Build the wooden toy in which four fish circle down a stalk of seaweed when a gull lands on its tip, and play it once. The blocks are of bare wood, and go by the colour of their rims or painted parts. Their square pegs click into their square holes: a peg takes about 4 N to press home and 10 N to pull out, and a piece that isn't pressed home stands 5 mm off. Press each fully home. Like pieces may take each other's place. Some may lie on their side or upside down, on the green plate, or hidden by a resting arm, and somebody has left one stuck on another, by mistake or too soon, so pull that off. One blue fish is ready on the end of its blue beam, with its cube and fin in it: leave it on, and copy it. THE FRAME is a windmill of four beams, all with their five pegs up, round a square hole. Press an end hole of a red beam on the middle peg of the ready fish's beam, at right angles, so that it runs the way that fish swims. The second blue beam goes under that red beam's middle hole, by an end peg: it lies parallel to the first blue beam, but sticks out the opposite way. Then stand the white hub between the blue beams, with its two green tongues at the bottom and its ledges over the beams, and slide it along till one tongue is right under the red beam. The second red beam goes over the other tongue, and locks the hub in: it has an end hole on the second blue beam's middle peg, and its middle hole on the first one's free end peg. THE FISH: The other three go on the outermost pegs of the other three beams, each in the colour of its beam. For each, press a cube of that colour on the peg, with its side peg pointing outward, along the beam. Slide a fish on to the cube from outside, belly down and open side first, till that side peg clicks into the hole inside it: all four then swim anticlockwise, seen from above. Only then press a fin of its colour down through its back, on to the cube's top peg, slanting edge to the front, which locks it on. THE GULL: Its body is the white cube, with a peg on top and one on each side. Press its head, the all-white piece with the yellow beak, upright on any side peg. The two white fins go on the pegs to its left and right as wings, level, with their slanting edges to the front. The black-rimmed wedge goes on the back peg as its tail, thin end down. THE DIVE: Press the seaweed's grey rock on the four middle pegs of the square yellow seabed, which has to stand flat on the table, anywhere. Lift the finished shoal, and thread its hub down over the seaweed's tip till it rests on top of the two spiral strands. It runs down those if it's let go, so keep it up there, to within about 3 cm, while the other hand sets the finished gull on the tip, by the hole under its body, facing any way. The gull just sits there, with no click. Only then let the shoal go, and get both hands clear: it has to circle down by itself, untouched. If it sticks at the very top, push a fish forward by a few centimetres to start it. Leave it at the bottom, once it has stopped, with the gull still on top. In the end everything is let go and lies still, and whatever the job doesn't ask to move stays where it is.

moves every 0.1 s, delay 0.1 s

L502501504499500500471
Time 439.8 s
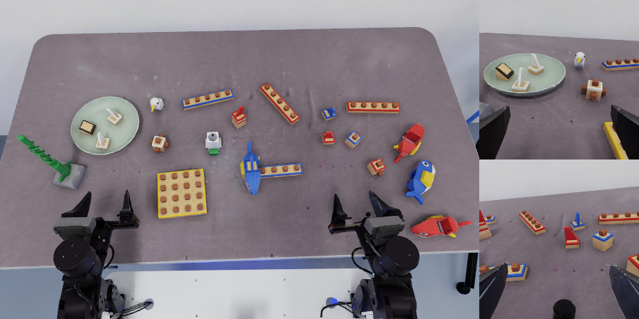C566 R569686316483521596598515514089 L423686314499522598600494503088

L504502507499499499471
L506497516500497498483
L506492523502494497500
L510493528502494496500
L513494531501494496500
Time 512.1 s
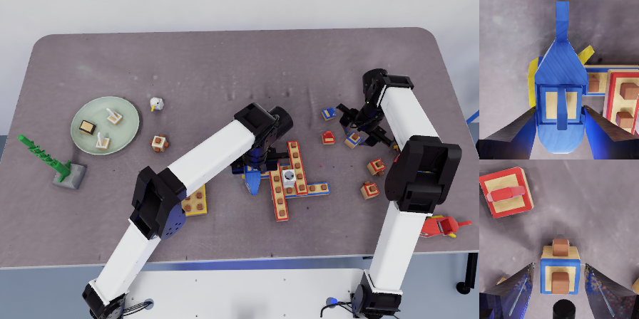C566 R584712364500600500572501431038 L510703334500600500599500512040

R500503499499500501470 L497515496496501503490
R499503499499500501470 L497515496496500503490
R499503499499500501470 L496515496496500503490
R499503499 L496515496496500503490
R499502499 L497515496496500503490
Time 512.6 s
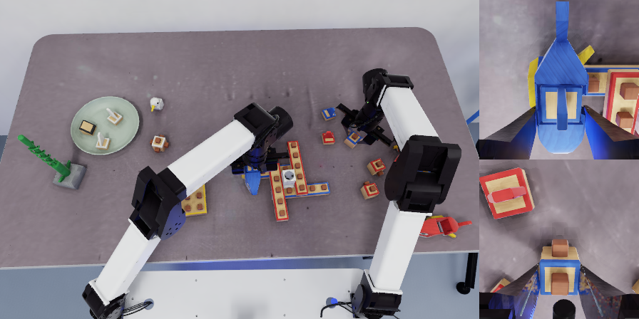C566 R584712365500600500572501431032 L510703334500600500599500512040

R499502499 L497515496496500503490
R499502499 L496515496497500503490
R500502499 L496515496497501503490
R500502499 L497515496496501503490
L497515496496500503490
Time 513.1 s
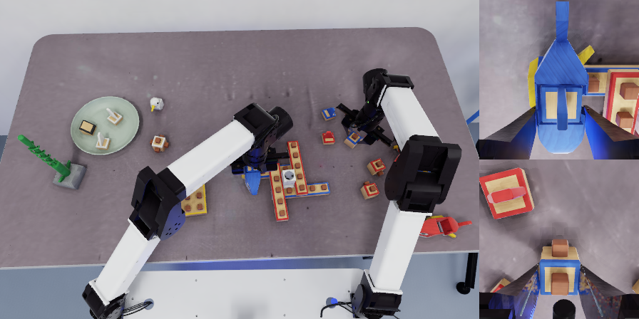C566 R584712365499600500572501431032 L510703334500600500599500512040

L496515496496500503490
L497515496497500503490
R500497498 L497515496497500503490
R500492497499501500490 L496515496496501503490
R495483490499506500490 L496515496496501503490
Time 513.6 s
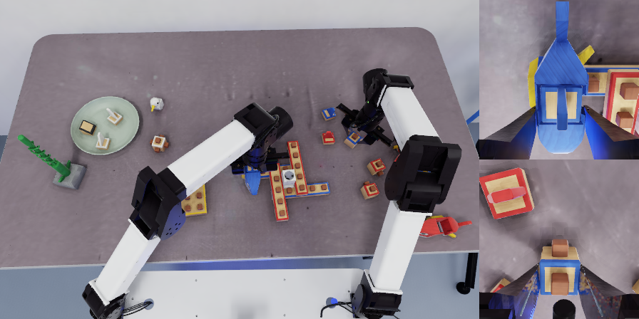C566 R584712364499600500572501431032 L510703334500600500599500512040

R491474485500511499490 L497515496496500503490
R479470471502521499490 L497515496496500503490
R470471459503529498490 L497515496496500503490
R464476449502534498490 L496515496497501503490
R463478447503536498490 L496515496497500503490
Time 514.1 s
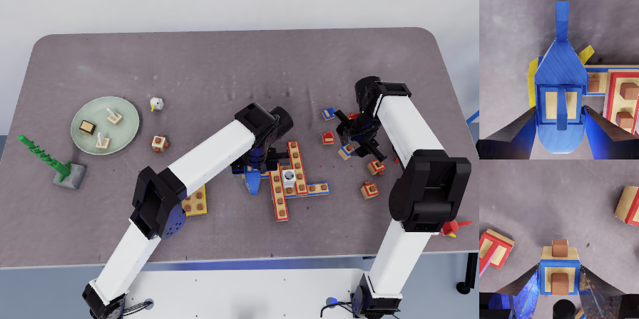C566 R574704349498600497552498415032 L510703334500600499599500512040

R466483450503534498490 L497515496497500503490
R469487456503530498490 L497515496496500503490
R481498472503521498490 L496515496496501503490
R490505484503513498490 L496515496496501503490
R498507495503507498490 L497515496496500503490
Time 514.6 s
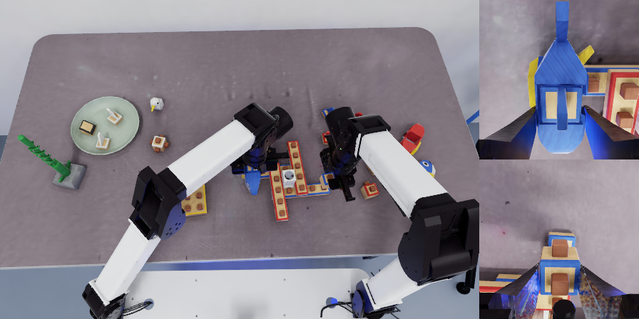C566 R559701328499600497515497401032 L510703334500600500599500512040

R501504500503503498490 L497515496496500503490
R503499503503501498490 L496515496497500503490
R503497503503500498490 L497515496497500503490
R503496503503500498490 L497515496496501503490
R502495502503500498490 L496515496496501503490
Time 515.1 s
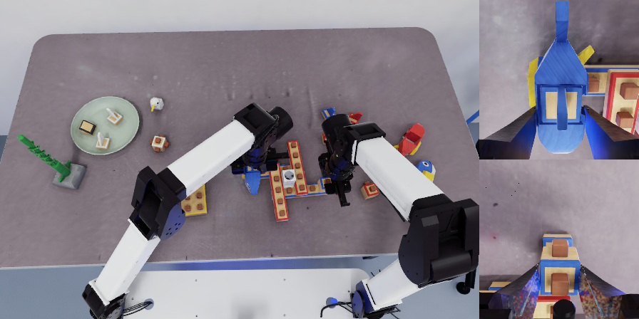C566 R559705327499600498511498401032 L510703334500600500599500512040

R502494502 L496515496497500503490
R503494502 L497515496497500503490
R502496502 L497515496496500503490
R501497501 L496515496496501503490
R501498501 L496515496496501503490
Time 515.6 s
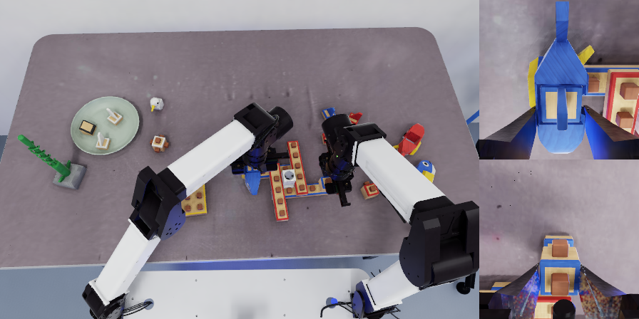C566 R559704327501600499511499401032 L510703334500600500599500512040

L497515496496500503490
L497515496496500503490
L496515496497500503490
R500501499 L497515496497500503490
R499502499 L497515496496500503490
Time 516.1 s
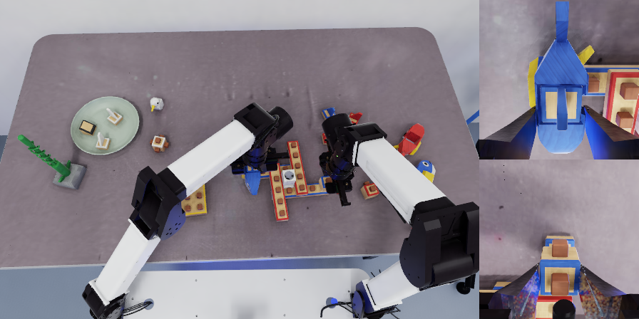C566 R559703327501600500511500401032 L510703334500600500599500512040

R499504499 L496515496496501503490
R499505500 L496515496496501503490
R500507500 L497515496497500503490
R500507501 L497515496496500503490
R500508500500499501490 L497515496496500503490
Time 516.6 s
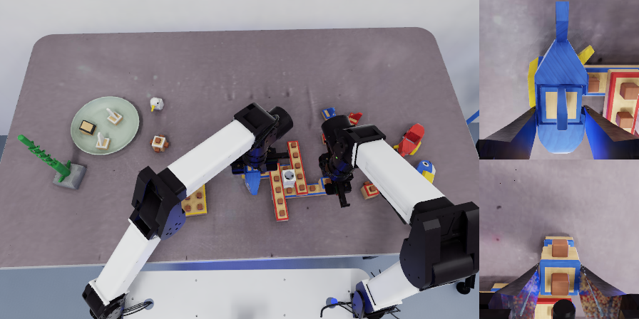C566 R559705327501600500511500401032 L510703334500600500599500512040

R500509500 L496515496496501503490
R500510498498500501490 L496515496497501503490
R500511496497500501490 L497515496497500503490
R500511495497500501490 L497515496496500503490
R501511494497499500490 L496515496496500503490
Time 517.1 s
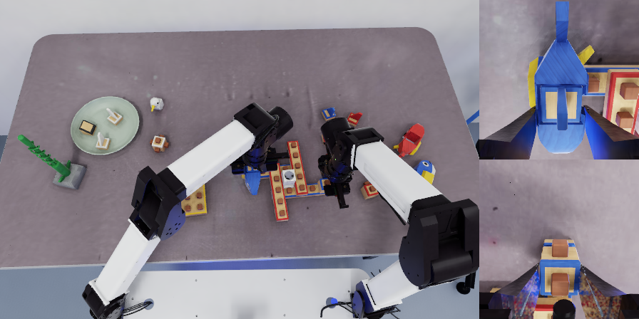C566 R559707327500600501511500401032 L510703334500600500599500512040

R501508495497499500490 L496515496496500503490
R501507495497499500490 L497515496497500503490
R501507495497499500490 L497515496497501503490
R501507495497499500490 L497515496496501503490
R500507495497499500490 L496515496496500503490
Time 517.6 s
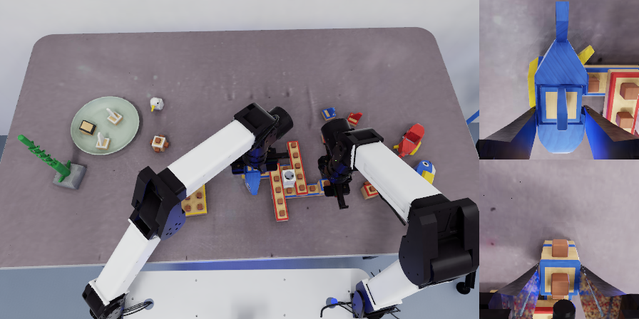C566 R559708327500600500511500401032 L510703334500600500599500511040

R500507495497499500490 L496515496496500503490
R501507495497499500490 L497515496497500503490
R501507495497499500490 L497515496497500503490
R500503498499500500490 L497515496496500503490
R499499501500500500490 L497515496496500503490
R500500500500500500518 L496515496496500503490
